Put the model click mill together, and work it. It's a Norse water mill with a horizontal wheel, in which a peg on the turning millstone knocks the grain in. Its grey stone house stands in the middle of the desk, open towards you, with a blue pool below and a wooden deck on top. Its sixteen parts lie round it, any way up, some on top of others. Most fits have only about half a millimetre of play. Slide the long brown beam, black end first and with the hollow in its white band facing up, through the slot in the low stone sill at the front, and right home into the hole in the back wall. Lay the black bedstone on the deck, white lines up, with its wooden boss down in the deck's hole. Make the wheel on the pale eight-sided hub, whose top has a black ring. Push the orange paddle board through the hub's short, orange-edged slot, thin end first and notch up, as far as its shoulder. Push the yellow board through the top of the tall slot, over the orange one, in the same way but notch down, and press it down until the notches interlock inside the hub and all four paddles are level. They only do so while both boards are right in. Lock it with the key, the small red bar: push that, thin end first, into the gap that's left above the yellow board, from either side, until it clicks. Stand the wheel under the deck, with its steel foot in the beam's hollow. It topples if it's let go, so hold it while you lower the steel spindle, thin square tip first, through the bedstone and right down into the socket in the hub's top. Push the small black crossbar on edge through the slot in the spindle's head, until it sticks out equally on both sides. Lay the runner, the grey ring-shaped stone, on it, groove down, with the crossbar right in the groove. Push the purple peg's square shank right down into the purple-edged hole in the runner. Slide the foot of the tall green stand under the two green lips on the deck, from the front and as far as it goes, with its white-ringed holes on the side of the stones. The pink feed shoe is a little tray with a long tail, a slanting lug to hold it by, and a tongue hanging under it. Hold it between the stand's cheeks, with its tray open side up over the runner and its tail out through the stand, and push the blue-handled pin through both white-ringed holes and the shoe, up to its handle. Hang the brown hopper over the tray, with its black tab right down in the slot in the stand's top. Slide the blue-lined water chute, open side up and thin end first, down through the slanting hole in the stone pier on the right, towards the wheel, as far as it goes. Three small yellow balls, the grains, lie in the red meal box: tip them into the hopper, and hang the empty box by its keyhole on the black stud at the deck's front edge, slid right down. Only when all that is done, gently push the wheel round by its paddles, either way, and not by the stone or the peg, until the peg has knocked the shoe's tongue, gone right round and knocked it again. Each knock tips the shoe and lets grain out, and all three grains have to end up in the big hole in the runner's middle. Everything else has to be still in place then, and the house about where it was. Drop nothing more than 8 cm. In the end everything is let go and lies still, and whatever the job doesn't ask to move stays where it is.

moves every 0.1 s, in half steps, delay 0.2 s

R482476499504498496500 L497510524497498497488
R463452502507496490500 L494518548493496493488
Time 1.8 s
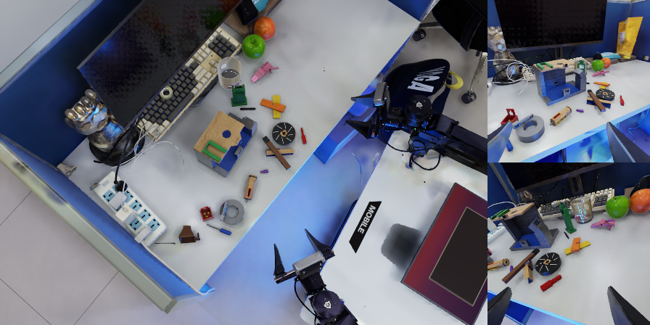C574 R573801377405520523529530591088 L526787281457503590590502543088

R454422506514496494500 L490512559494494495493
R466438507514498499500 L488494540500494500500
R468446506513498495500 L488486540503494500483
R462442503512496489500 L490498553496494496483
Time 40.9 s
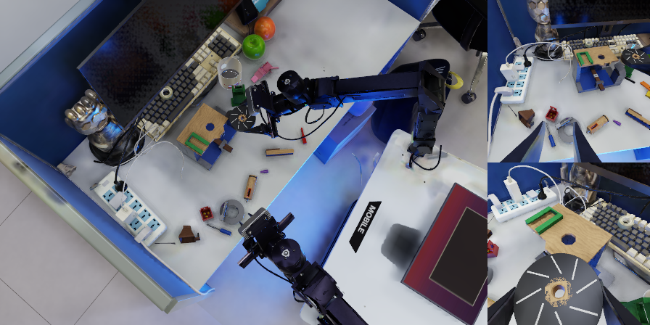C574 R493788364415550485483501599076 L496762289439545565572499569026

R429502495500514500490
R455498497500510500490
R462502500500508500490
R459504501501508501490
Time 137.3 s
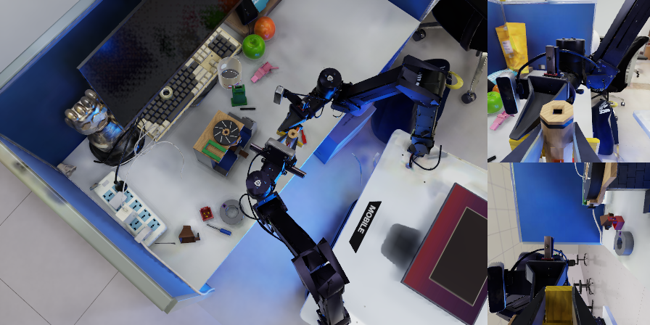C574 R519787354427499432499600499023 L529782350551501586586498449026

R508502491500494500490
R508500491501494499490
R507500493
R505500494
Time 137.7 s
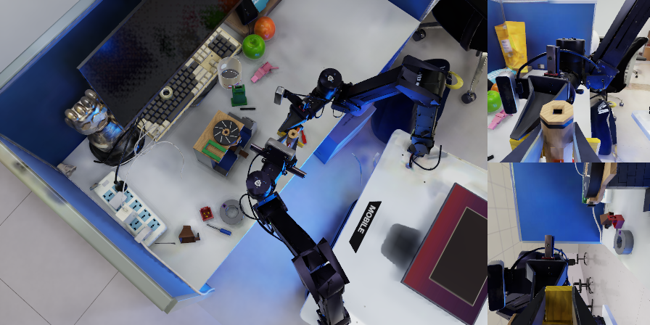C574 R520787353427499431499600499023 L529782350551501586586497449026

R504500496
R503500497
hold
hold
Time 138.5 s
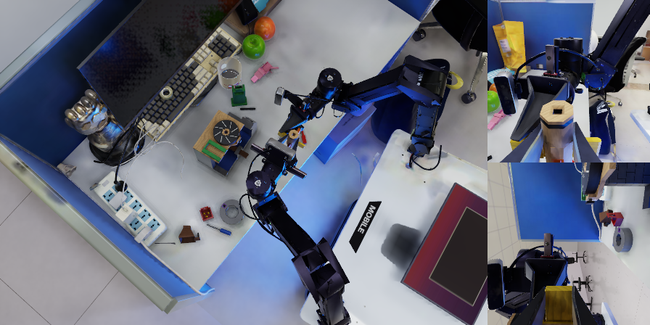C574 R520788353428500431500600500023 L530782350552501586586497448026

R501506499499500499490 L497494500503498503490
R501514501497504497490 L497488500
R501518501496504496490 L499486501504498504490
R500522500497502494490 L496484502504498504490
R499524501498502493490 L494478500507498504490
R497528503498502493490 L496474502509498505490
R499532501498502493490 L496470502510498507490
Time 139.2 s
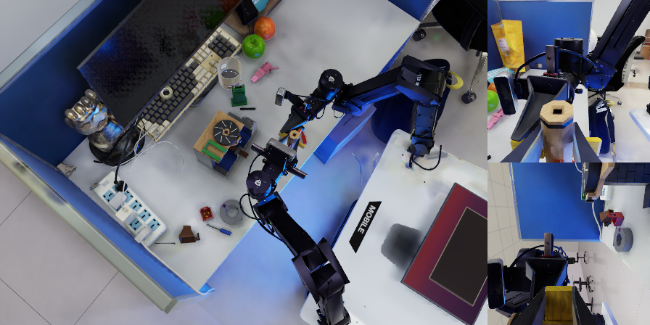C574 R521788353428499431499600499023 L530783350552501585585497448026

R501538501498502490490 L497468500510498507490
R501542501496504486490 L497458500515498508490
R501546501496504483490 L497450500519498509490
R501548501495502482490 L497440500522498512490
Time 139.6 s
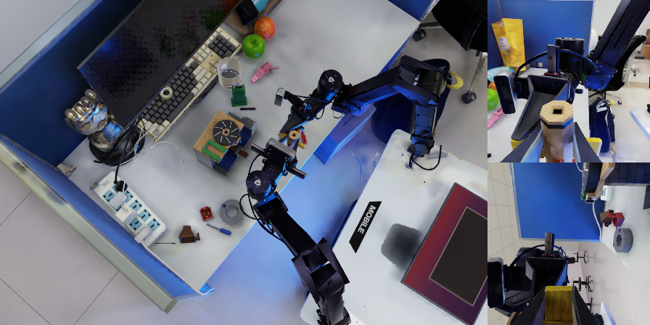C574 R521789353428498431498600499023 L530783350552502585585497448026

R501552501495502482490 L497432500523498513490
R503548503495504482490 L499434501523500513490
R503548503495504482490 L500434500523500513490
R501538501496504483490 L500446500520500510490
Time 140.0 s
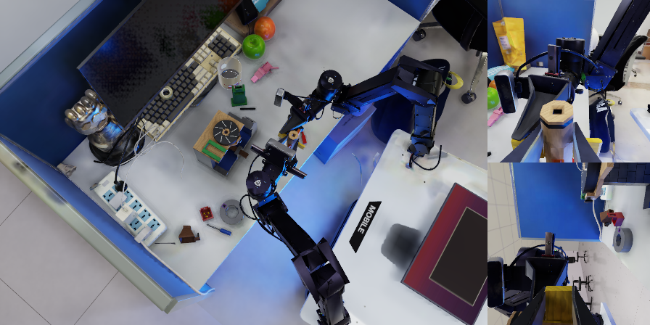C574 R521789353428498430498600499023 L530784350551502586586496449026

R500530503498504487490 L499456501516500509490
R499528504497504489490 L499462501515500508490
R499526504498504490490 L497464500515500508490
R499524504497504492490 L496470502512498508490
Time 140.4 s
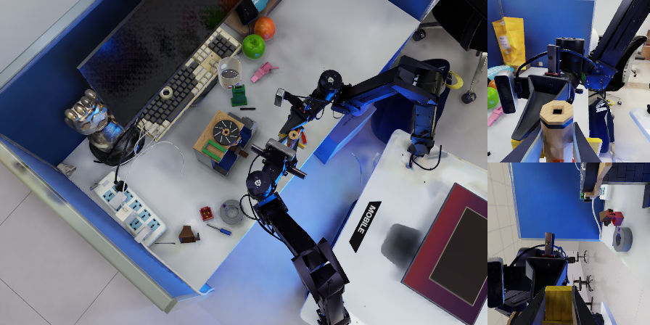C574 R521789353428498430499600499023 L530784350551502586586495449026

R497522503497504492490 L496476502509498505490
R497518503498504493490 L496480502507498504490
R497516503498504493490 L496486502506498503490
R497514503498504496490 L496490502503498503490
R497514503498504496490 L496488502
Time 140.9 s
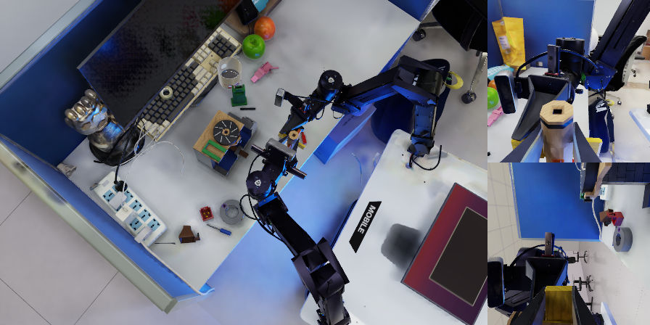C574 R521789353428498430499600499023 L530784350552502586586496449026

R497512503 L496488502
R497512503 L496488502
R497512503498504496490 L496488502
R497512503498504496490 L496488502
R496512504 L496488502
R496510504 L496488502
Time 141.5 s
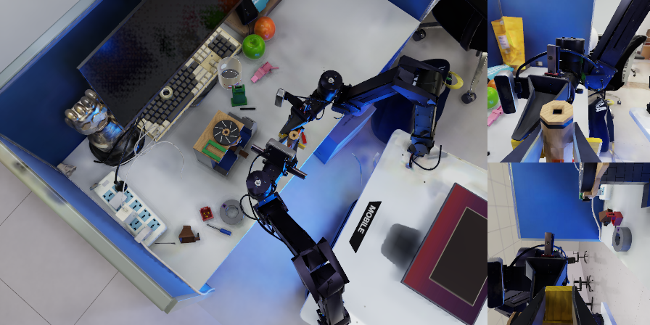C574 R521789353428498431499600499023 L530784350552502586586496448026

R497508503 L496488502
R497508503 L496488502
R497508503 L496488502
R497508503 L496488502
R497508503 L496490502
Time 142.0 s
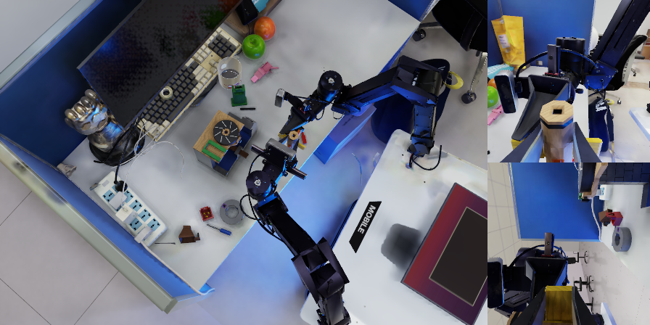C574 R521790353428498431499600499023 L530784350552503586586495449026

R497510503 L496492502
R497510503 L499492501
R499510504500502494490 L499492501
R499512504500502494490 L499494501
R500514503500502494490 L499496501
R500514503498502493490
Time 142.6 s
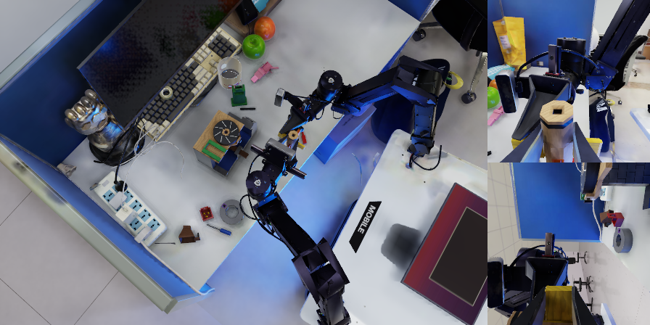C574 R521789353428498431498600499023 L530784350551502586586496449026

R500514503498502493490
R501512501497500494490 L500492500504500501490
R501510499494498495490 L500486500506500503490
R503518497494498492490 L500486500506500503490
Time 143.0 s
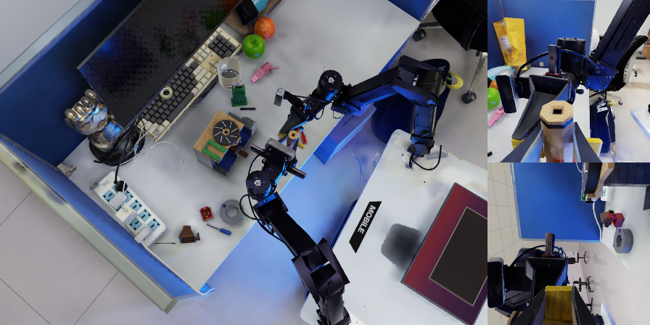C574 R520788353428498431498600499023 L530783350551502586586496449026

R507528495497498489490 L500488500
R506532497497498489490 L503484500504502504490
R504536498498498490490 L503482500506502505490
R506540497498498487490 L503480500507502504490
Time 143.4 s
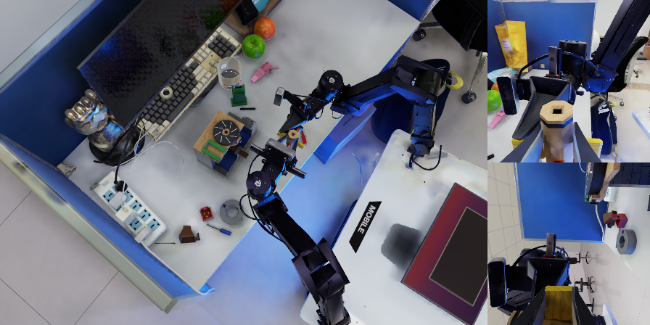C574 R520788353428496431496600498023 L529782350551501586586497449026

R507544495496498486490 L503474500509502505490
R508554494496498480490 L504460498515502508490
R510562495495498476490 L504446498519502512490
R511570494494496473490 L506432497525502514490
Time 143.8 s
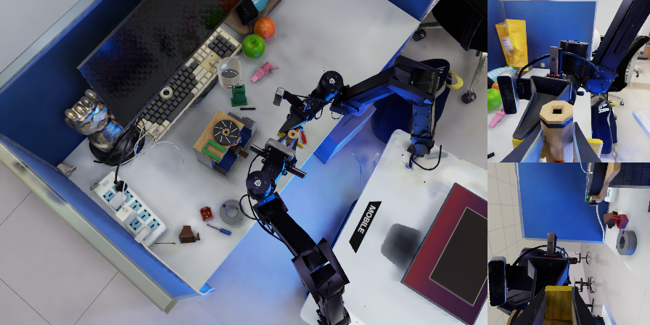C574 R520788353428495431495600498023 L529783350550502586586497450026

R512576492494496471490 L507422495529504518490
R514574494494496471490 L507422495529504518490
R514572494494496471490 L508422497529504518490
R511558494495498476490 L507440495523504513490
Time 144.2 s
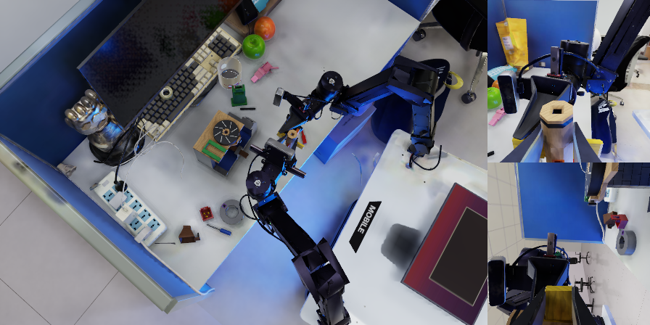C574 R520788353428495431495600498023 L529783350550502587587496450026

R510550495496498480490 L506454497519504512490
R508544497496498483490 L506462497516504509490
R508544497496498483490 L507464498516504509490
R508540497496498483490 L506472497512504508490
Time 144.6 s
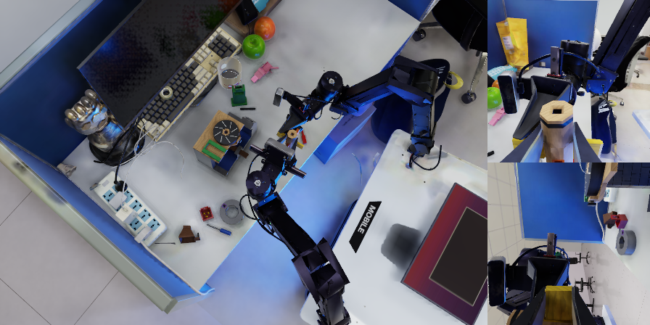C574 R520788353428495431495600498023 L529783350550502587587496450026

R506536497498498485490 L506478497510504507490
R506534497496498486490 L506484497507504504490
R506532497498498487490 L506488497506504503490
R506528497498498490490 L506494497503504503490
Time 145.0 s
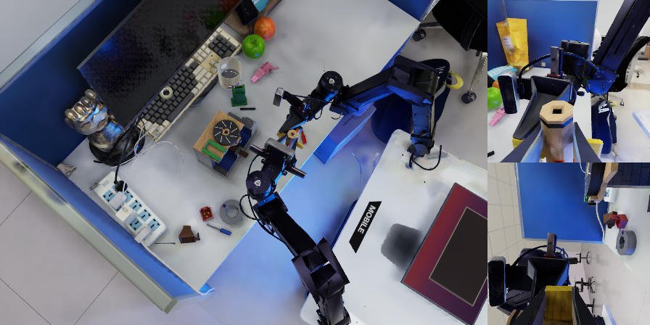C574 R520788353428495431495600498023 L529783350550502587587496450026

R504526498498500490490 L506500497501504501490
R506524497498500490490 L504500498
R504524498498500490490 L504500498
R504526498498498490490 L504500498
R504526498498498490490 L504500498
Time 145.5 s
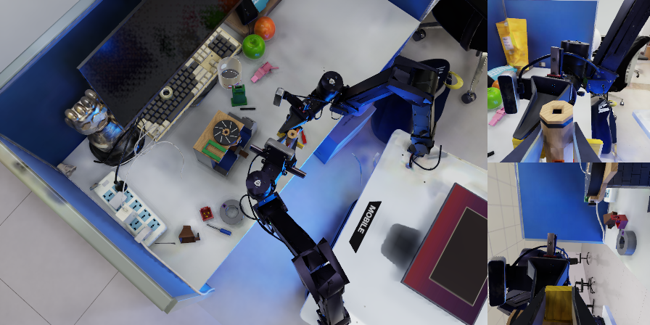C574 R520788353428495431495600498023 L529783350550502587587496450026

R504524498498498490490 L504500498
R504524498498498490490 L504500498
R504524498498498490490 L504500498
R506524497498498490490 L504500498
R506524497498498490490 L506498497
R504524498498498490490 L504498498
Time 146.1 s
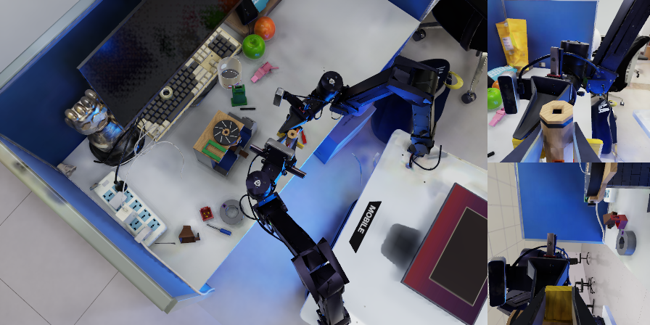C574 R520789353428495431495600498023 L529783350550502587587496450026

R504524498500498492490 L504498498
R504524498498498490490 L504498498
R506524497498498490490 L504500498
R506524497498498490490 L504500498
R506518497500498492490 L504500498
R504510498501498493490 L504498498
R503504497501498493490
R503500497503498494490
R503498497503498494490 L501504499
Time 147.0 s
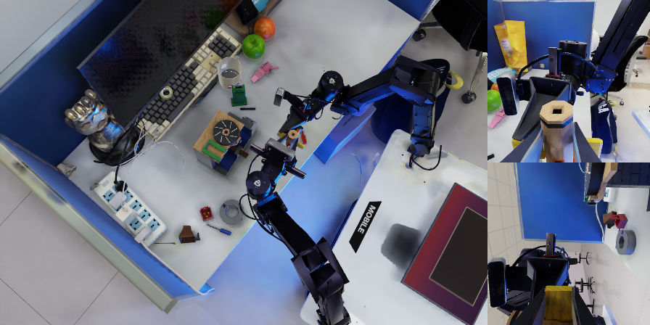C574 R520788353428496431497600498023 L529783350551501586586498449026

R503494497 L500508500496498496490
R503498497 L500512500493498496490
R503502497 L500514500493498496490
R503502497 L499516501493498496490
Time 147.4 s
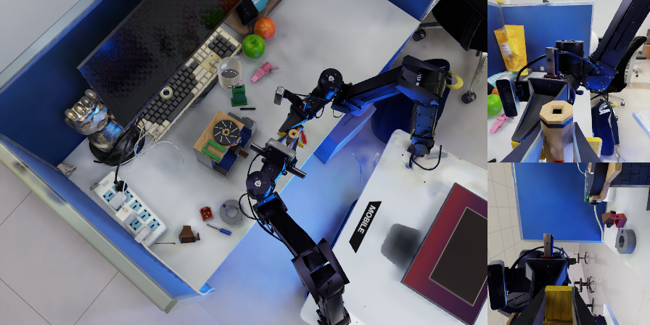C574 R520787353428498431499600499023 L529781350552500586586500448026

L499514501496498496490
L499512501
L499510501
L499510501
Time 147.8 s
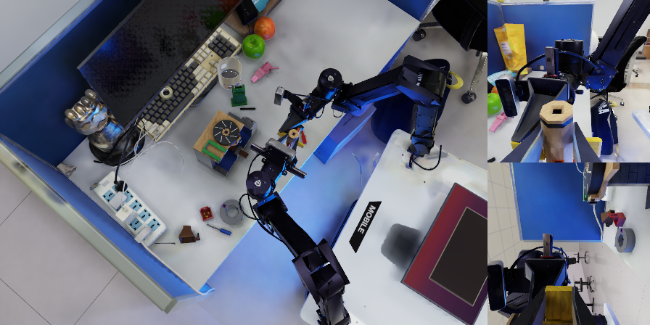C574 R520787353428499431500600498023 L530781350551500586586499449026

L499508501
L499508501
L499506501
L499506501
